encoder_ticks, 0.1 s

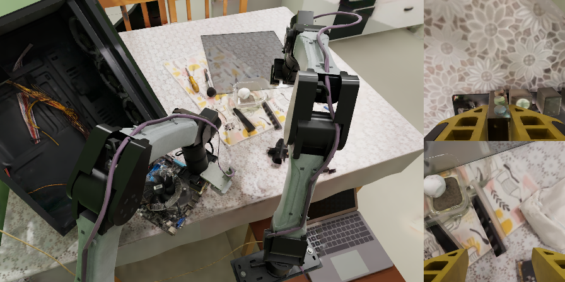R joints -26 114 105 -54 0 -1, 437 -420 170, 40 -20 -89, -43 -90 0, 52. L joints -46 122 89 -58 7 94, 257 -93 27, -11 -8 -99, -64 77 1, 14. Camera -124 -5 719, 59 -18 -78, -30 -95 -1
1753,3349,3243,1433,2049,2042,52,1524,3433,3058,1389,2133,3117,14

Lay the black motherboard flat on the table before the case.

1753,3349,3243,1433,2049,2042,53,1524,3433,3058,1389,2133,3117,0
